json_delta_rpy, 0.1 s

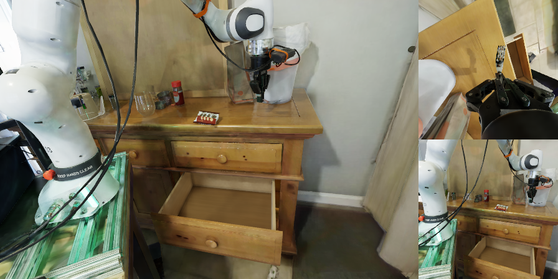R 650 110 85, -1 -1 -100, -84 -55 1, 9. Camera 224 -584 354, 24 85 -47, 94 -32 -11

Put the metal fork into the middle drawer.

{"arm": {"position": {"x": -4.2, "y": -12.0, "z": 0.7}, "rotation": {"roll": -0.7, "pitch": -0.5, "yaw": -1.3}, "grip": 0.00}}
